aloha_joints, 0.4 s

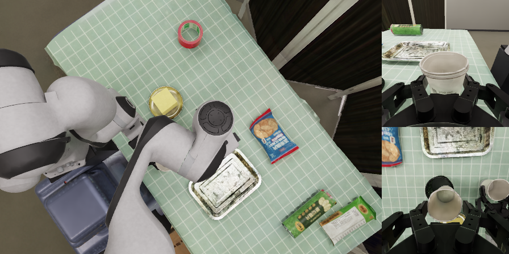R joints 20 1 10 -128 0 129 70, 461 5 215, -1 0 -100, -100 -7 1, 63. L joints -24 19 12 -162 -111 106 134, 288 -5 54, 14 -93 -34, -99 -15 0, 62. Camera 391 -19 1036, 5 7 -100, 84 -54 0
[-0.411, 0.340, 0.212, -2.819, -1.931, 1.853, 2.341, 0.73, 0.341, 0.025, 0.166, -2.231, 0.002, 2.250, 1.221, 0.74]

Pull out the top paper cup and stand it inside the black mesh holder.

[-0.411, 0.340, 0.212, -2.819, -1.931, 1.853, 2.341, 0.72, 0.337, 0.156, 0.158, -2.217, -0.035, 2.362, 1.232, 0.75]
